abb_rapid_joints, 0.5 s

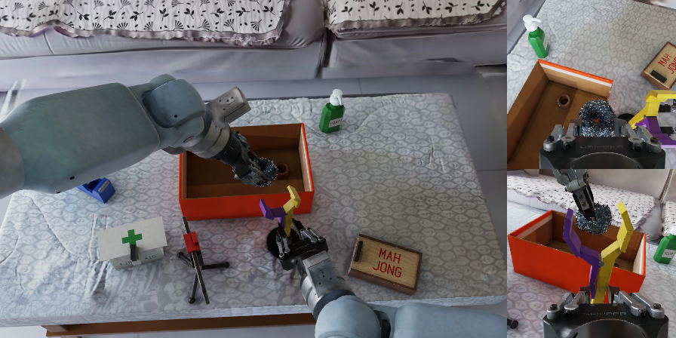R joints -9 39 -61 120 70 -9 58, 506 -88 119, 84 21 -50, 32 -94 14, 25. L joints -56 -75 107 -77 -98 24 26, 586 -43 191, 16 -47 -87, -95 -32 0, 44. Camera 116 -3 967, 52 -2 -85, -5 -100 0
T_ROB_R: MoveAbsJ [-8.7,38.7,-61.5,119.9,70.0,-8.6,57.8], vmax, fine, tool0;
T_ROB_R: g_MoveTo 24.7;
T_ROB_L: MoveAbsJ [-55.8,-74.6,106.6,-77.2,-98.3,24.2,26.1], vmax, fine, tool0;
T_ROB_L: g_MoveTo 44.1;

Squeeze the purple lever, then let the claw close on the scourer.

T_ROB_R: MoveAbsJ [-10.2,39.9,-62.6,117.1,68.2,-6.7,56.9], vmax, fine, tool0;
T_ROB_R: g_MoveTo 0.0;
T_ROB_L: MoveAbsJ [-57.8,-73.2,105.9,-84.5,-100.9,24.7,20.3], vmax, fine, tool0;
T_ROB_L: g_MoveTo 0.0;
